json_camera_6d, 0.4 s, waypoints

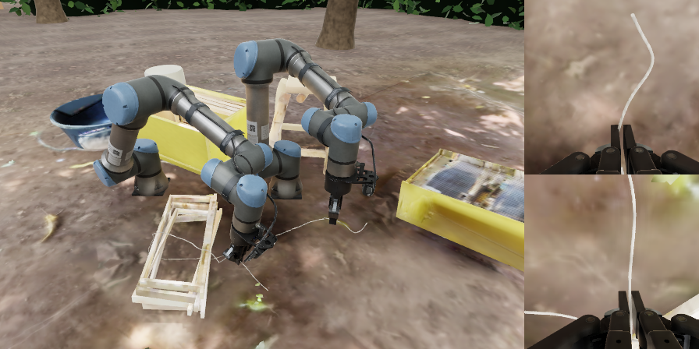R -73 261 1003, -16 75 64, -66 41 -64, 6. L 212 135 975, 1 84 54, -27 52 -81, 5. Camera 854, 0 -84 -54
{"right": {"position": [-0.073, 0.261, 1.003], "rotation": [0.738, 0.524, -0.425, -0.655, 0.408, -0.636], "gripper": 0.006}, "left": {"position": [0.212, 0.135, 0.975], "rotation": [0.962, 0.140, -0.236, -0.274, 0.517, -0.811], "gripper": 0.005}}

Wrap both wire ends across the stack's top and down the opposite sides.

{"right": {"position": [-0.110, 0.305, 1.031], "rotation": [0.642, 0.745, -0.180, -0.653, 0.409, -0.638], "gripper": 0.000}, "left": {"position": [0.209, 0.131, 0.972], "rotation": [0.958, 0.137, -0.250, -0.285, 0.514, -0.809], "gripper": 0.000}}
